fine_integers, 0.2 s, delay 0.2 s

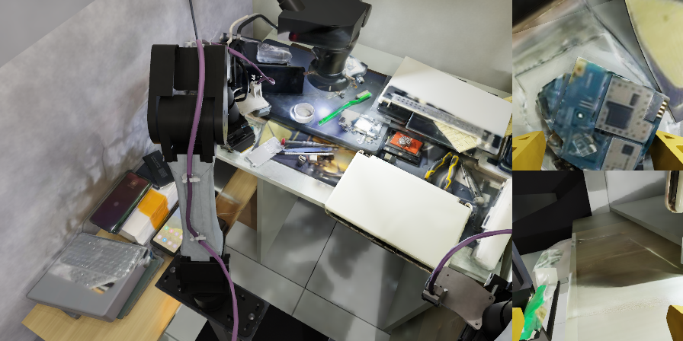R 127 -234 285, 14 0 -99, 97 -18 14, 93. L 347 318 178, 18 -11 -98, -49 -87 1, 66. Camera -118 2 868, 48 27 -83, 49 -87 0
12720,-23354,28484,23364,19562,1607,9281,34660,31846,17802,29678,-7763,3079,6633

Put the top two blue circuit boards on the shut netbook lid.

12720,-23354,28484,23354,19548,1601,9298,32490,30559,22554,29499,-7784,2771,6216
